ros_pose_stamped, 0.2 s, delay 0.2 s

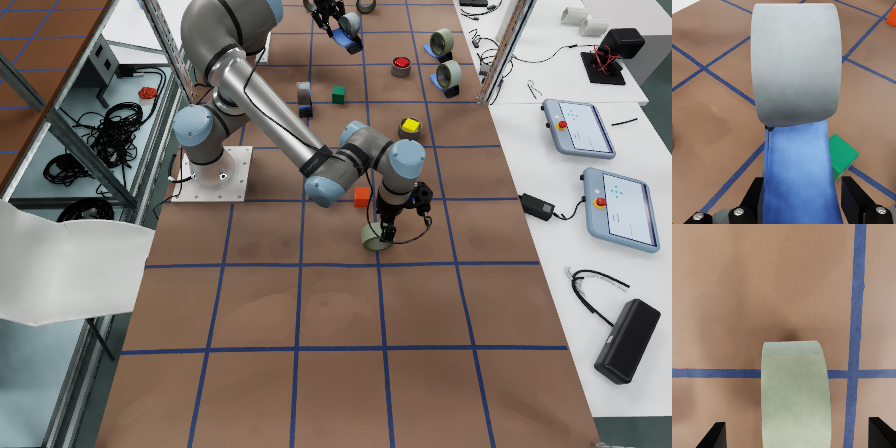R 556 -653 108, -8 -1 -100, 4 -100 0, 88. L 434 142 206, 40 -56 -72, -79 -62 4, 54. Camera 430 -1154 989, -1 50 -86, 100 0 -1
right_pose: {position: {x: 0.5558, y: -0.6534, z: 0.1076}, orientation: {x: 0.999, y: 0.018, z: -0.041, w: 0.002}}
right_gripper: {position: 0.0883}
left_pose: {position: {x: 0.4338, y: 0.1422, z: 0.2064}, orientation: {x: 0.838, y: -0.399, z: 0.326, w: 0.182}}
left_gripper: {position: 0.0538}

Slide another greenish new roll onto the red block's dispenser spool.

right_pose: {position: {x: 0.5547, y: -0.6534, z: 0.0943}, orientation: {x: 0.999, y: 0.021, z: -0.041, w: 0.002}}
right_gripper: {position: 0.0482}
left_pose: {position: {x: 0.4339, y: 0.1423, z: 0.2064}, orientation: {x: 0.838, y: -0.398, z: 0.326, w: 0.182}}
left_gripper: {position: 0.0136}
